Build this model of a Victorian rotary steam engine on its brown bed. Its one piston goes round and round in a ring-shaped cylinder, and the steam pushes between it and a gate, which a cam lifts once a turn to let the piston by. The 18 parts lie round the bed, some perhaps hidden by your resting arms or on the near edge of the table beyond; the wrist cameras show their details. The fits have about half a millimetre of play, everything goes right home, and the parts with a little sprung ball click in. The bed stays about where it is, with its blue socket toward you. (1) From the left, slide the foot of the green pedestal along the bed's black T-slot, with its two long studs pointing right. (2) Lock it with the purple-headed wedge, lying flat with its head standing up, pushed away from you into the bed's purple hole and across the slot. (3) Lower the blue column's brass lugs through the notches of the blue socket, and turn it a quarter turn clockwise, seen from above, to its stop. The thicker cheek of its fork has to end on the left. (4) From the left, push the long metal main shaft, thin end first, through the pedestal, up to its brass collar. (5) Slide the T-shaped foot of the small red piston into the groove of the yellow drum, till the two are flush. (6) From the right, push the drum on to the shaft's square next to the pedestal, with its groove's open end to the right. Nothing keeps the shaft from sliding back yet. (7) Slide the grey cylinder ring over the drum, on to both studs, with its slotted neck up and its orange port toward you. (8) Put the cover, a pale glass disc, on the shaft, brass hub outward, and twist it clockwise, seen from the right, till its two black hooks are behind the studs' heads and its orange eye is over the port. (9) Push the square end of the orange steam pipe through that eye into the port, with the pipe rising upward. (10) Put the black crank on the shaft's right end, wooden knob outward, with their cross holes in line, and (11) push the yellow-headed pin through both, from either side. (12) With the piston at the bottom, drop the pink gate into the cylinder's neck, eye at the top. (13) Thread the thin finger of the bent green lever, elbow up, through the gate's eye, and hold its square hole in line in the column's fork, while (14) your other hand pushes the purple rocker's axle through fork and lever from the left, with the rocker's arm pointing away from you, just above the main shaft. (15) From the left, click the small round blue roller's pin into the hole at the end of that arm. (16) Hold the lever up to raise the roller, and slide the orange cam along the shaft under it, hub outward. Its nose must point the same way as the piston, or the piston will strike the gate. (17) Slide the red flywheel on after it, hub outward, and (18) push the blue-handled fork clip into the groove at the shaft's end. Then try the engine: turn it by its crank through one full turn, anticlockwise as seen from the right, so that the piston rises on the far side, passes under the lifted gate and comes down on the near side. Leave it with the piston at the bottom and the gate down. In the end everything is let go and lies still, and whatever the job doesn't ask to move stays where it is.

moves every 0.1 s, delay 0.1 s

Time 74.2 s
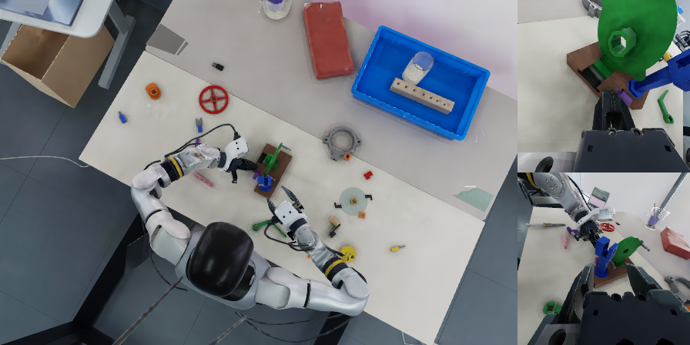C580 R509840298445538575574481564046e556800231 L498861320583555493520460411000e425818298

R504494504490483491500 L498506496
R505495505490483491500 L498506496
R505497507489484490500 L498506496
R504497507490484490500 L498506496
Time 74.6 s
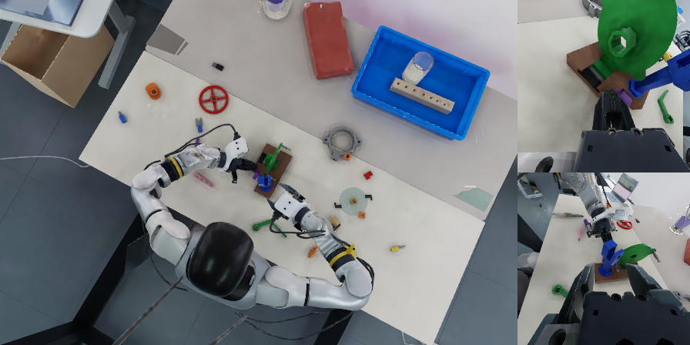C580 R508838298434552554554483582046e556796236 L498861320583555493520460411000e425818298

R504497509490485490500 L498506496
R504497510490485490500 L498506496
R503497511491485490500 L498506496
R503498512491485490500 L498506496
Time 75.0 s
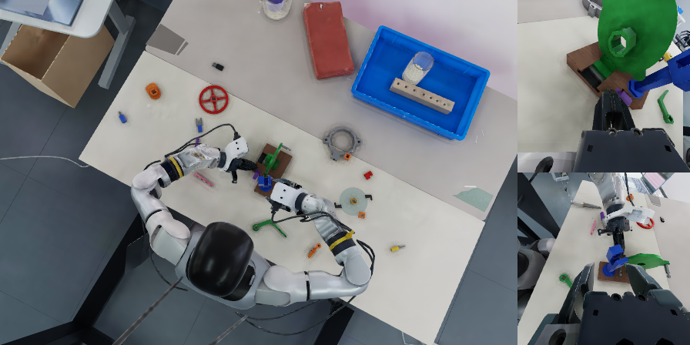C580 R505836300430564532531488594046e555796245 L498861320583555493520460411000e425818298

R501500513492486490500 L498506496
R500501514493488491500 L498506496
R502501513495492492500 L498506496
R503500512496495494500 L498506496
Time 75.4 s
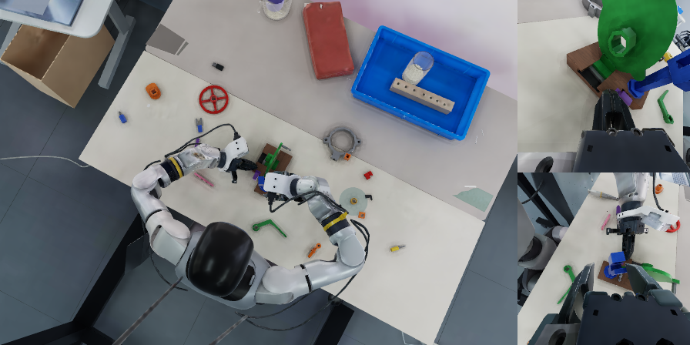C580 R503838302432573511511495599046e552796256 L498861320583555493520460411000e425818298

R502499512497496495500 L498506496
R500498512498496496500 L498506496
R500498512498496496500 L498506496
R499497512498496497500 L498506496
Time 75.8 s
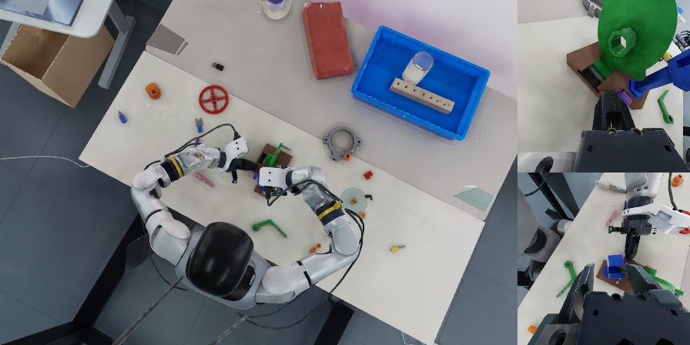C580 R501839304436577501502501600046e549796261 L498861320583555494520460411000e425818298

R501495512 L498506496
R503495510 L498506496
R504494508502502499500 L498506496
R503494508502502500500 L498506496
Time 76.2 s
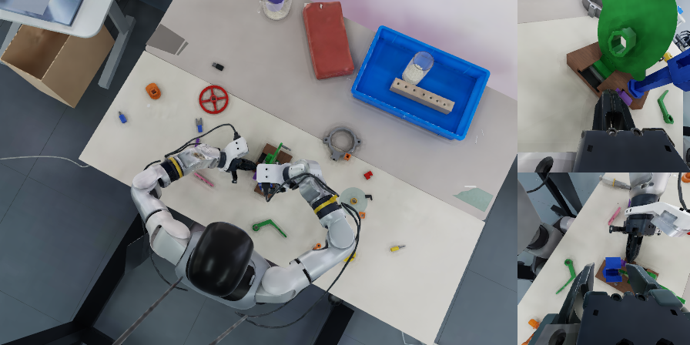C580 R501840305437578497498503600046e547796264 L498861320583555494520460411000e425818298

R503493508502502500500 L498506496
R503493508502503500500 L498506496
R502494506502502500500 L498506496
R501496504 L498506496
